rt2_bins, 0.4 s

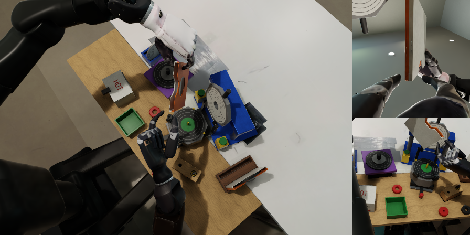R 469 -19 301, 82 50 26, -51 86 -5, 28, tips -19 83 181, -20 130 191, -27 87 128, -44 92 126, -64 97 121. L 559 68 338, -17 -22 -96, 71 -70 4, 12, tips -2 108 162, -4 146 167, 13 111 115, 30 104 112, 46 110 111. Camera 399 -187 917, 13 24 -96, 85 -52 -1

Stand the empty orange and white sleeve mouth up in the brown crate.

0 137 134 133 123 124 127 186 128 128 128 128 128 128 128 128 128 128 128 128 128 128 128 128 128 128 128 128 128 255 128 128 128 128 128 128 128 128 128 128 128 128 128 128 128
